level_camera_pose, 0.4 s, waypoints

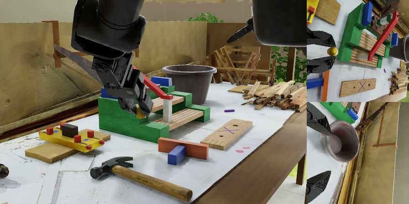R 311 99 1488, -79 57 20, 25 1 97, 92. L -33 246 899, 26 70 66, 93 0 -36, 24. Camera 351, 0 23 97, 100 0 0
R578525622421557520525501597092 L492561475526570566593500464024

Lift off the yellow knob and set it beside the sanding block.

L494571466526570566593500464010
